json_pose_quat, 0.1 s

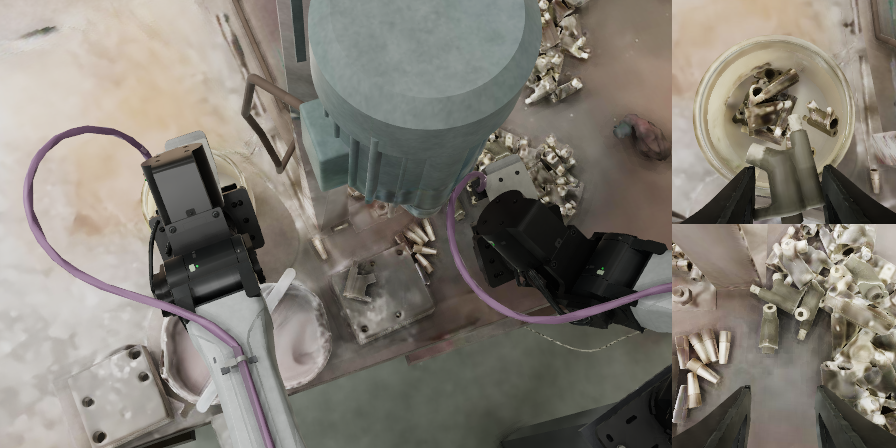R 299 -164 85, 59 -11 -80, -17 -99 1, 33. L 470 120 169, 52 -14 -84, -24 -97 1, 34. Camera 161 153 1026, 25 -16 -96, -55 -83 0
{"right": {"position": [0.299, -0.164, 0.085], "rotation": [0.029, 0.946, -0.080, 0.314], "gripper": 0.033}, "left": {"position": [0.470, 0.120, 0.169], "rotation": [0.038, 0.953, -0.114, 0.277], "gripper": 0.034}}

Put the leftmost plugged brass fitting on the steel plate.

{"right": {"position": [0.314, -0.158, 0.076], "rotation": [0.035, 0.936, -0.100, 0.335]}, "left": {"position": [0.489, 0.127, 0.157], "rotation": [0.024, 0.961, -0.086, 0.261], "gripper": 0.000}}
